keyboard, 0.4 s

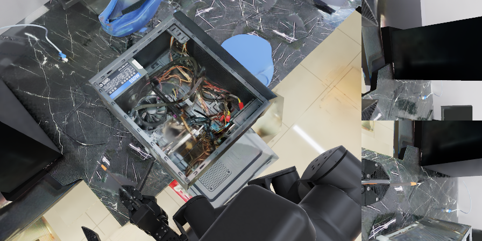R -159 921 98, -65 47 60, 67 0 74, 7. L -313 876 -24, -55 25 80, 82 2 56, 108. Camera 1014, 0 95 32, 100 0 0

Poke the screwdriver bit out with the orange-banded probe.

R> a4 f57 s1 k1 e3 l1 x7
